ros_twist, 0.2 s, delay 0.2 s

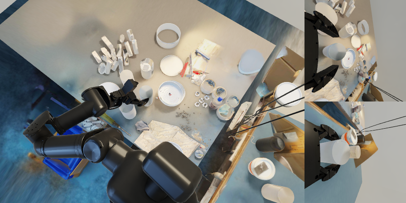R 215 -602 130, 94 1 -35, 1 -100 -1, 83. L 344 334 205, 72 -24 -65, -33 -95 -1, 105. Camera 60 57 1280, 23 18 -96, 60 -80 0

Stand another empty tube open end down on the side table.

right_twist: {linear: {x: 0.000, y: -0.002, z: 0.000}, angular: {x: 0.00, y: 0.00, z: 0.00}}
right_gripper: {position: 0.066}
left_twist: {linear: {x: 0.001, y: -0.002, z: -0.003}, angular: {x: 0.00, y: 0.00, z: 0.00}}
left_gripper: {position: 0.105}
